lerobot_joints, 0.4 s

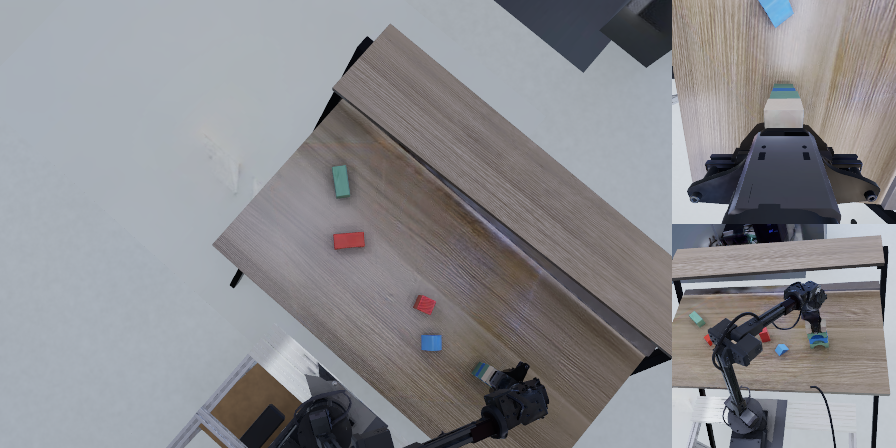R joints -36 12 9 0 70 -129, 271 -189 114, 0 1 -100, 100 7 0, 30. Camera 219 148 1184, 8 7 -99, 63 -78 0
{"j1.pos": -35.9, "j2.pos": 11.7, "j3.pos": 9.4, "j4.pos": -0.5, "j5.pos": 70.1, "j6.pos": -129.3, "grip.pos": 53}

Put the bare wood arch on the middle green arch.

{"j1.pos": -36.1, "j2.pos": 12.5, "j3.pos": 10.2, "j4.pos": -0.5, "j5.pos": 68.7, "j6.pos": -129.7, "grip.pos": 75}
